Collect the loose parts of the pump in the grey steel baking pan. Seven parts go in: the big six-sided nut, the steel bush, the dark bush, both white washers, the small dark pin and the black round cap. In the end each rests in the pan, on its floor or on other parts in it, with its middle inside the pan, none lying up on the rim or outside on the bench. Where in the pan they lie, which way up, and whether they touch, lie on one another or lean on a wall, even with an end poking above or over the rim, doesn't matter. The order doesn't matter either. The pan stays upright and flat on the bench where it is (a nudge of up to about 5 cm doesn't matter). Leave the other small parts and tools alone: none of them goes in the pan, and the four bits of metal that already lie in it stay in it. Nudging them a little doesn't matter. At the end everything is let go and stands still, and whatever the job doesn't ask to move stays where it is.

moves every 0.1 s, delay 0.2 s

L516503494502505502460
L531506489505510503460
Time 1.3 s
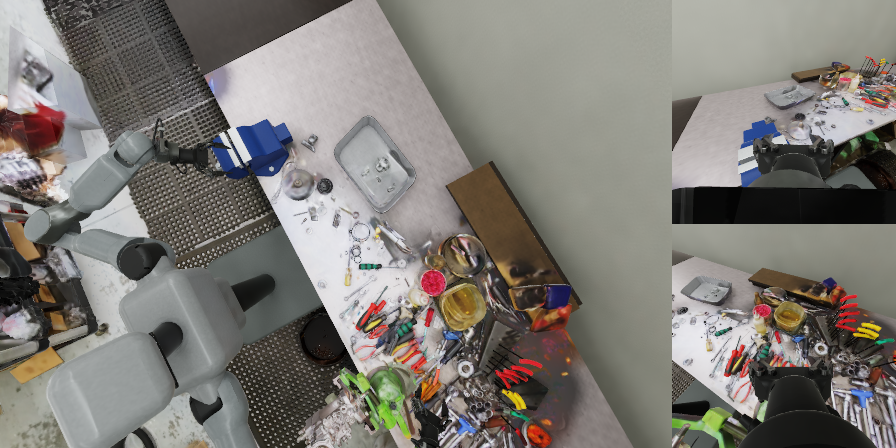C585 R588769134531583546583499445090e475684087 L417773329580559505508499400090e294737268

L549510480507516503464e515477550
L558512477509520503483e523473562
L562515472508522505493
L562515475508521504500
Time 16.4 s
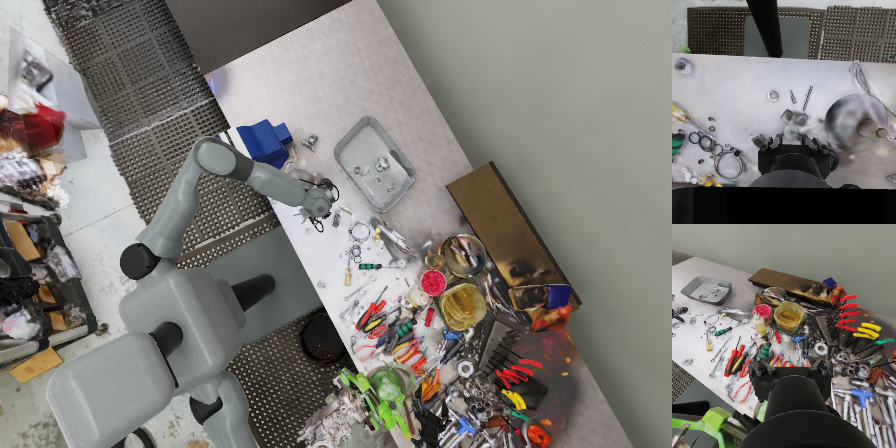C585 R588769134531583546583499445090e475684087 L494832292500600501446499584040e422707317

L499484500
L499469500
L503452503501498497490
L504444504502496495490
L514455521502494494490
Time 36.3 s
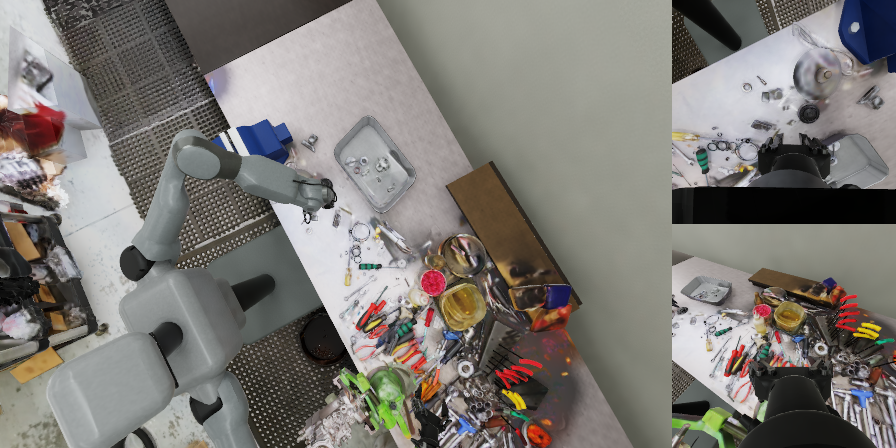C585 R588769134531583546583499445090e475684087 L501813299516598510491491599040e420685310

L462502453496503508500
L462505454496503508500
L468516461497502507500e513496487
L477524468498501504500e518504489
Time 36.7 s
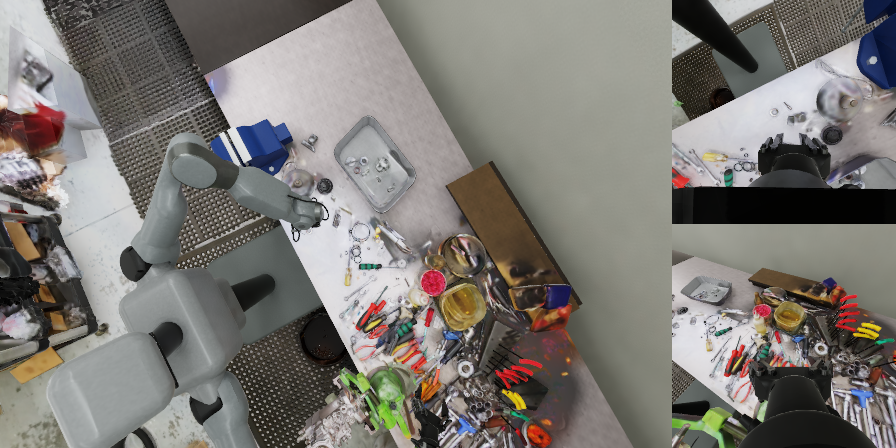C585 R588769134531583546583499445090e475684087 L486814279504600503494497600040e423679305

L484526483
L490522494
L498512501
L500505501
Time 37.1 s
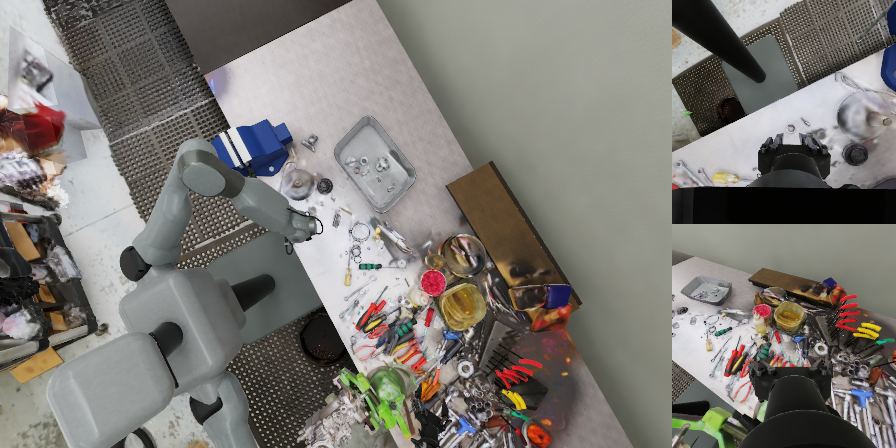C585 R588769134531583546583499445090e475684087 L480822270501600501495499600040e427680302

L502501502
hold
hold
L500508501
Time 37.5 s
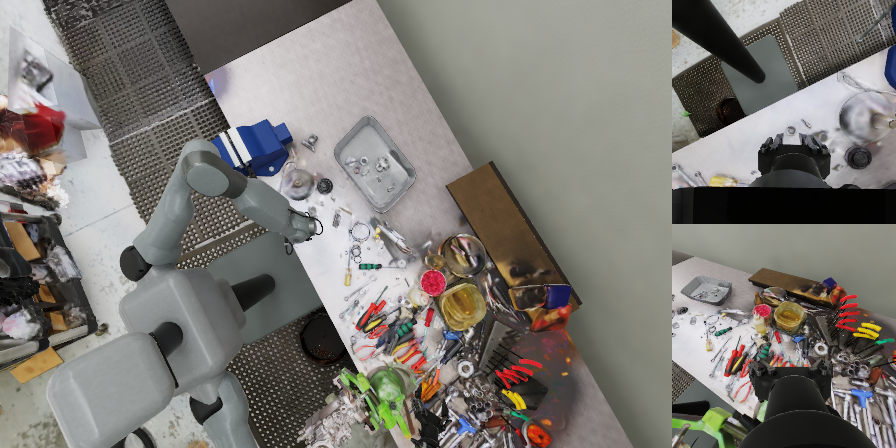C585 R588769134531583546583499445090e475684087 L480823270501600501495499600040e428682302

L499516500
L498519500
L499518500
L501513500
L500510500
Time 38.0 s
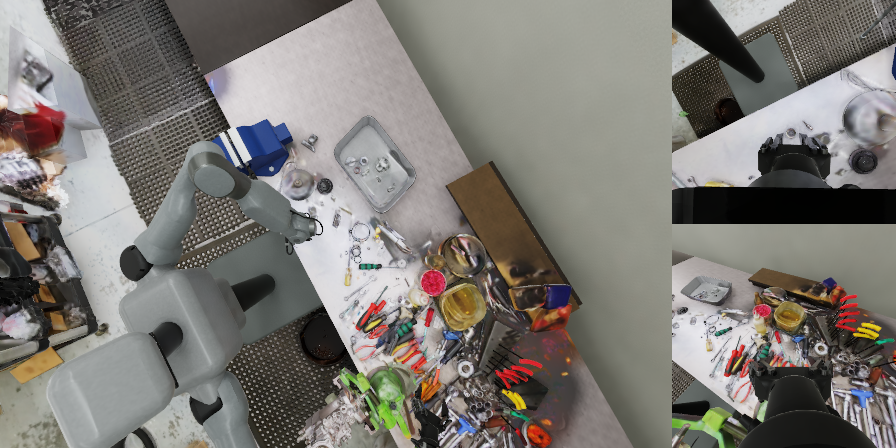C585 R588769134531583546583499445090e475684087 L479830271501600501495499600040e430686303

L501505501500500500475
L500503500500500500475e498506505
L501502500500501500482e498505505
L500501499500500500490
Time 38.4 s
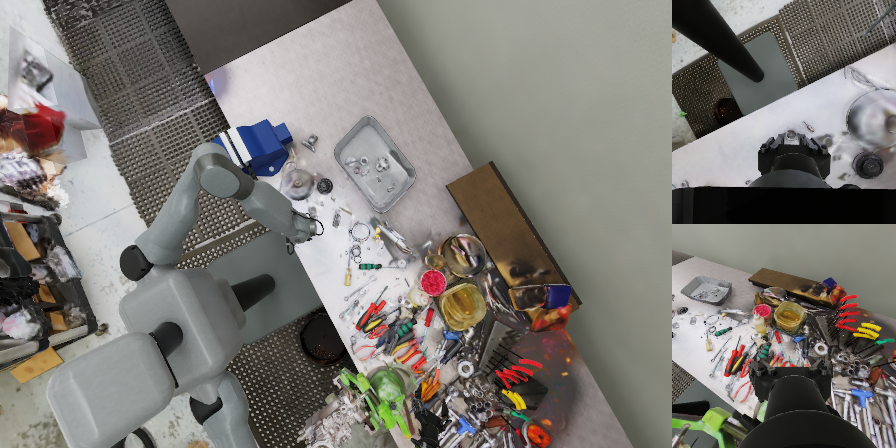C585 R588769134531583546583499445090e475684087 L479832271501600501495499600026e432688303

L500501500500500500490
L499501500500500500489
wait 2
L499485500
L499468500
L512452509500499497490
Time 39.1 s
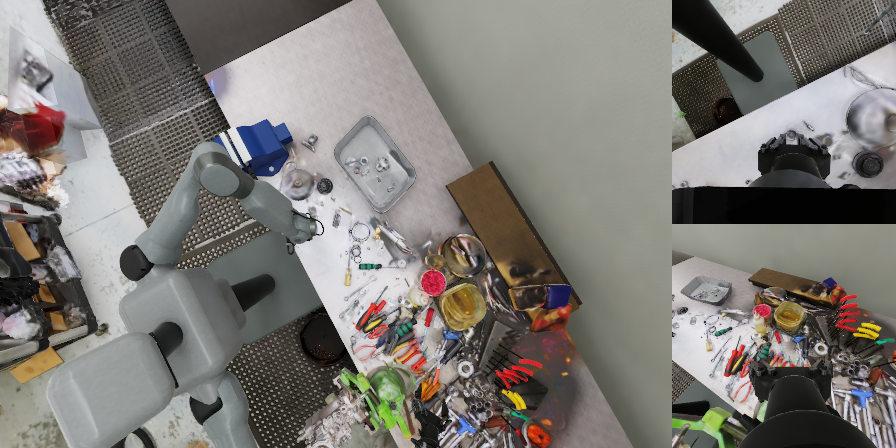C585 R588769134531583546583499445090e475684087 L479831271500600501496499600026e429687304

L521447516500499494490
L535462529500497491490
L544479537500497490490
L548492545501496490490e499504503
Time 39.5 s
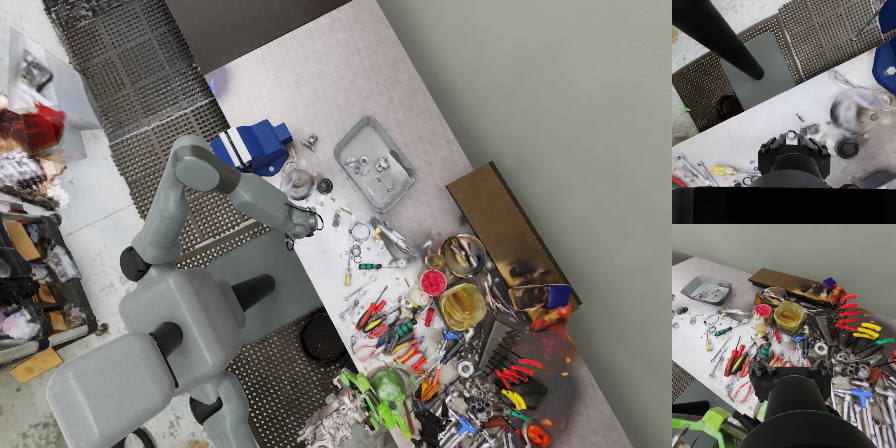C585 R588769134531583546583499445090e475684087 L489813279509600501494499600026e423680305

L550496546501496489490e504506501
L549498547501496489490
L548499548500495490490
L549499548500495490490
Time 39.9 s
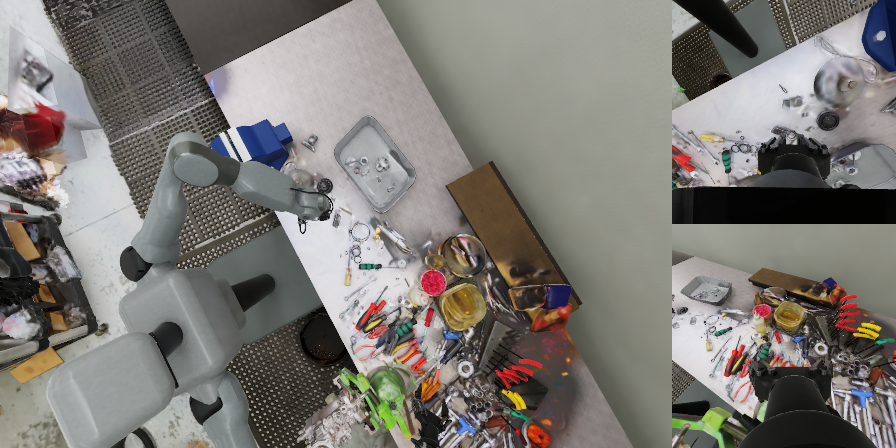C585 R588769134531583546583499445090e475684087 L506812293521598502490500600026e422682307

L550497548501496489490e512515499
L550496547501496489490e514515497
L549497548502496489490
L549503548501495489490
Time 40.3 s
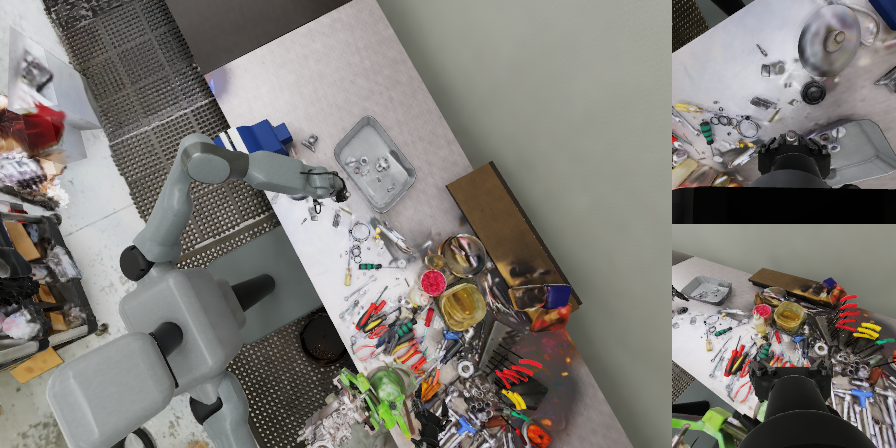C585 R588769134531583546583499445090e475684087 L525812311535594503485502599026e426690308

L548508546501496489490
L541522535501497491490
L533535526501497493490
L519535512500498497490
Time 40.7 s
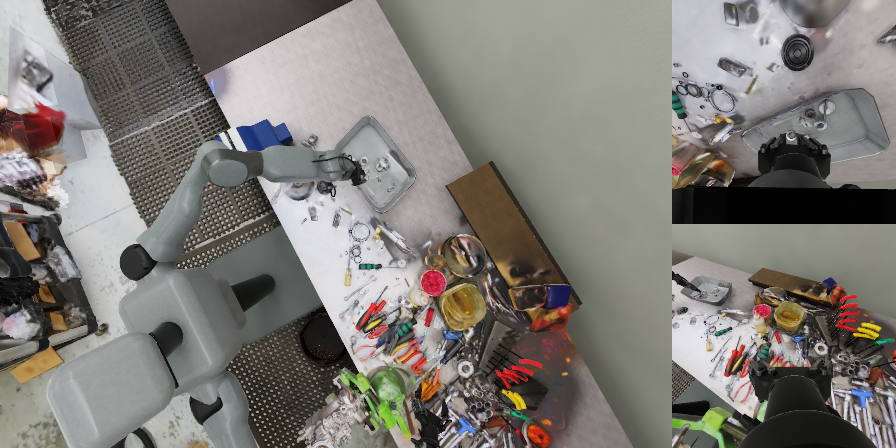C585 R588769134531583546583499445090e475684087 L543817327548588506481504598026e433702307

L510526507
L507510504500500499514
L504503502500500499511
L503497502500500499509
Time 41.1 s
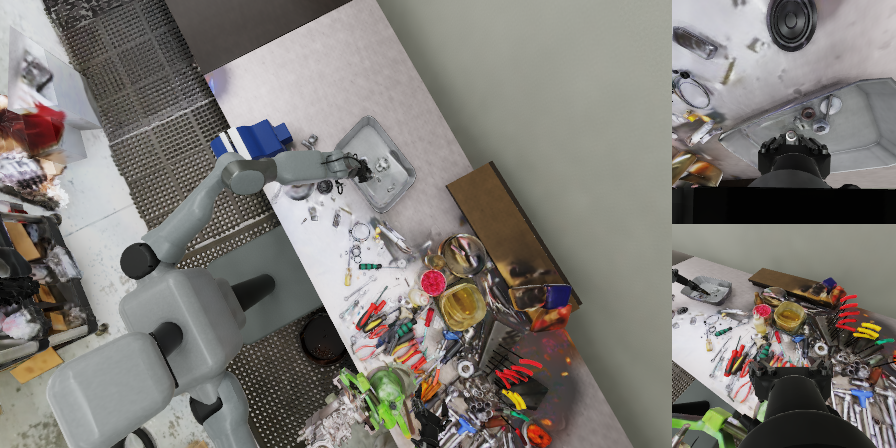C585 R588769134531583546583499445090e475684087 L548829330549587506480504598027e438714305

L503497501
L502497500
L501498500
L501498499
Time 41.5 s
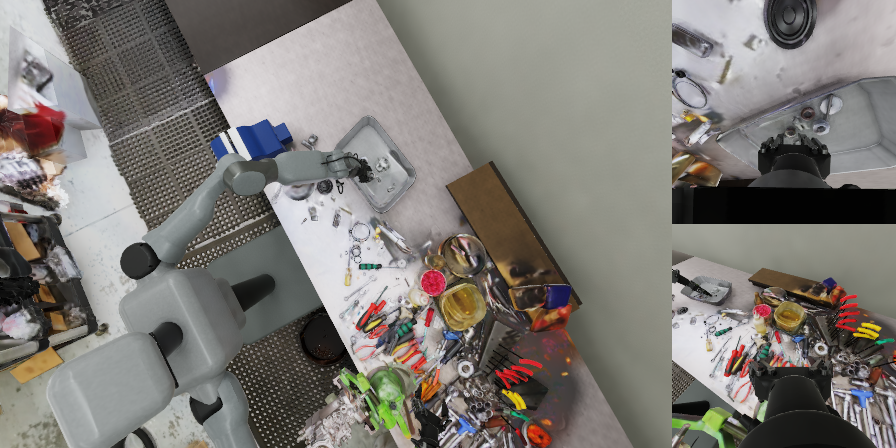C585 R588769134531583546583499445090e475684087 L548829331550586507480504598036e438715305

L501498499
L501498500
hold
hold
hold
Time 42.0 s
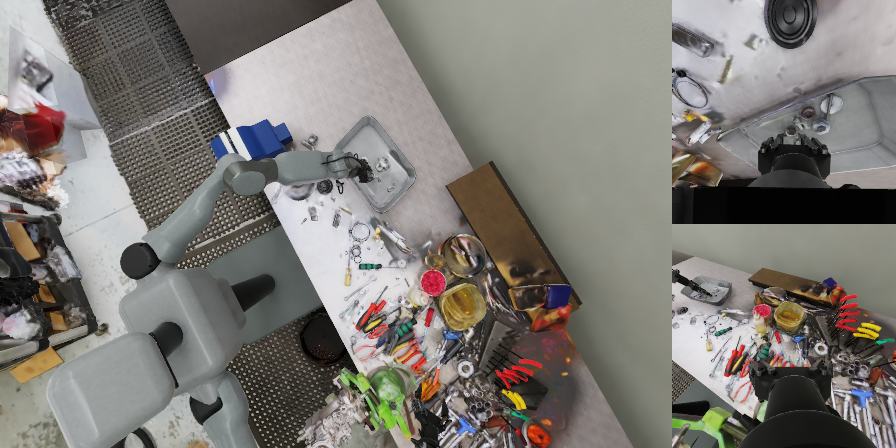C585 R588769134531583546583499445090e475684087 L548829331550586507480504598036e437713305

L490481498500499502540
L480463496499498505540
L463463492498496509540
L448477486498495512523
L437494481497495514511
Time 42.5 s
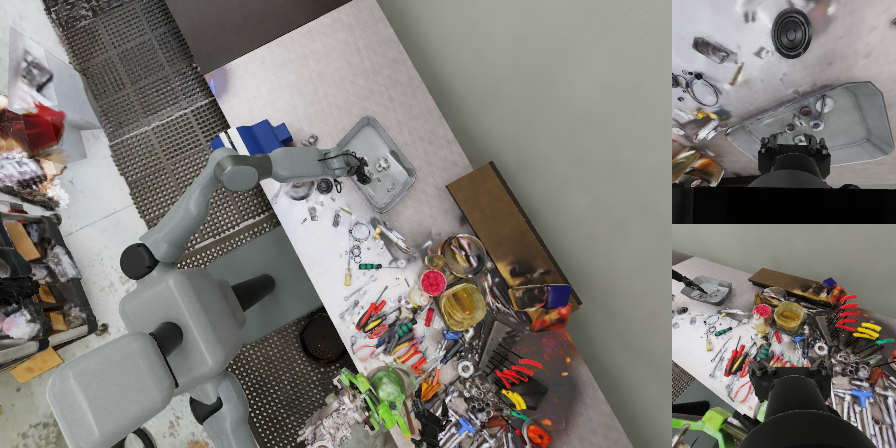C585 R588769134531583546583499445090e475684087 L541817330544589508476504597077e433704307

L435500481497495514500
L434504482497495515500
L434503482497495515500e486473498
L442510485497495513500e493479495
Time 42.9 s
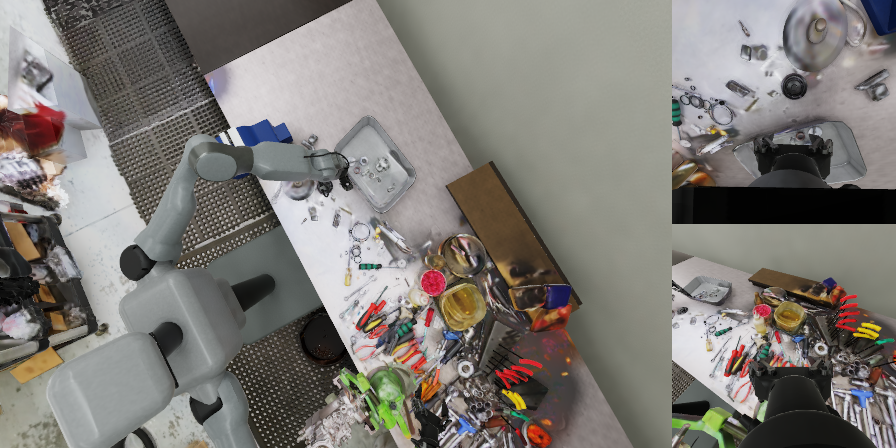C585 R588769134531583546583499445090e475684087 L515816324525597507467502594088e424691310

L448517489498496511500
L467522493499498507500
L485522497
L495514500
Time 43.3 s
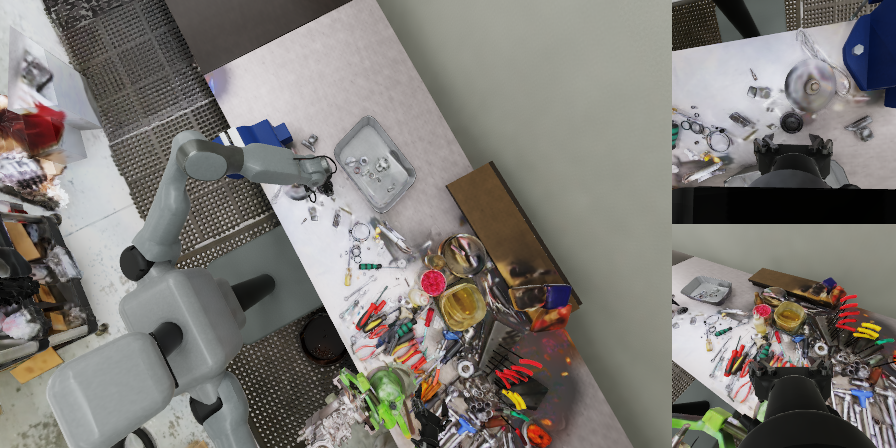C585 R588769134531583546583499445090e475684087 L497821319511599505462500592088e422686310

L496506501e505499496
Le504496495
hold
hold
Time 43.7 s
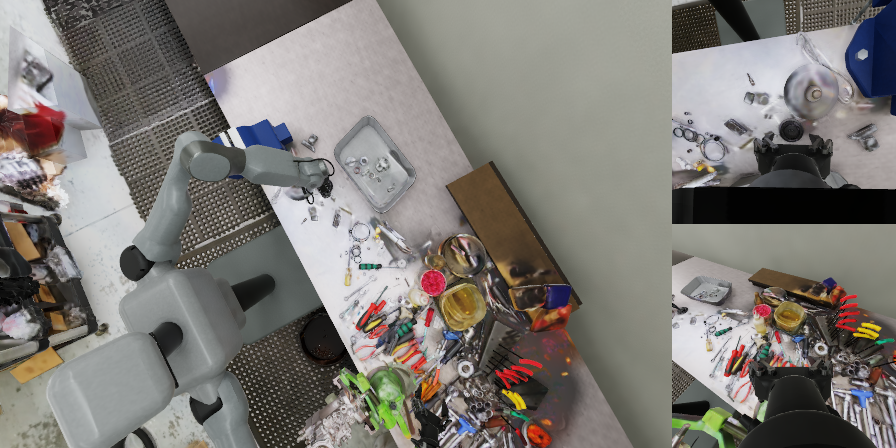C585 R588769134531583546583499445090e475684087 L496824319510599505462499593088e423687310

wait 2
L500508500
L501515500
L501519500
L502517501
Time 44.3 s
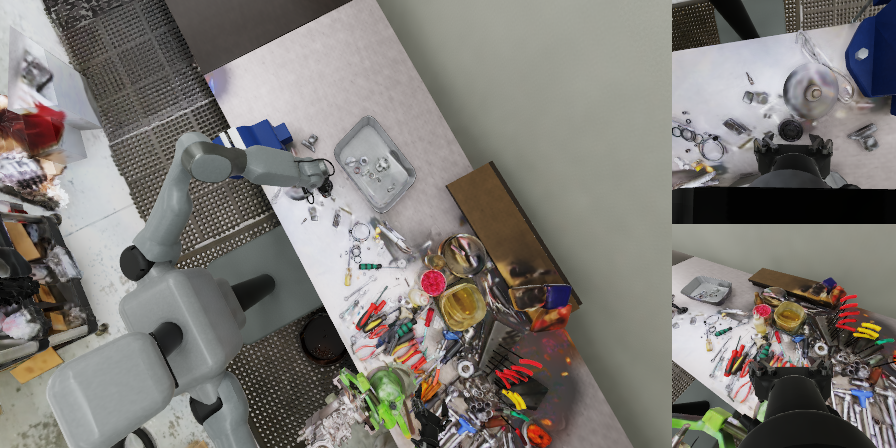C585 R588769134531583546583499445090e475684087 L496827319510599505462499592088e424688309

L502512501e511504493
L502509500e511501492
L500507502
L500508502
